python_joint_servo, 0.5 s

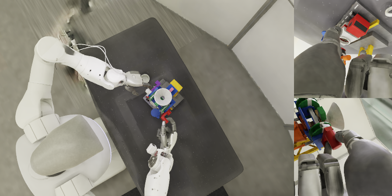R joints 83 -62 -14 104 15 -2 14, 487 -87 287, 14 92 36, -70 -16 70, 15, tips -45 -86 192, -43 -108 192, -23 -77 97, -4 -81 91, 15 -88 82. L joints 109 -51 -45 106 -70 -15 -22, 474 138 126, 11 -33 -94, 99 3 10, 63, tips -52 62 200, -50 137 199, -21 75 100, -1 76 94, 18 83 84. Camera 385 -87 1322, 8 14 -99, 87 -50 0
right.servo_j([1.450, -1.077, -0.240, 1.823, 0.255, -0.036, 0.246])
right.gripper.move(0.015)
right.move_thumb(-0.045, -0.086, 0.192)
right.move_index(-0.043, -0.108, 0.192)
right.move_middle(-0.023, -0.077, 0.097)
right.move_ring(-0.004, -0.081, 0.091)
right.move_little(0.015, -0.088, 0.082)
left.servo_j([1.911, -0.891, -0.787, 1.855, -1.225, -0.256, -0.380])
left.gripper.move(0.063)
left.move_thumb(-0.052, 0.062, 0.200)
left.move_index(-0.050, 0.137, 0.199)
left.move_middle(-0.021, 0.075, 0.100)
left.move_ring(-0.001, 0.076, 0.094)
left.move_little(0.018, 0.083, 0.084)

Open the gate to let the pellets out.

right.servo_j([1.436, -1.070, -0.247, 1.811, 0.246, -0.024, 0.262])
right.gripper.move(0.008)
right.move_thumb(-0.045, -0.085, 0.192)
left.servo_j([1.819, -0.849, -0.747, 1.781, -1.134, -0.321, -0.377])
left.gripper.move(0.066)
left.move_index(-0.050, 0.136, 0.199)
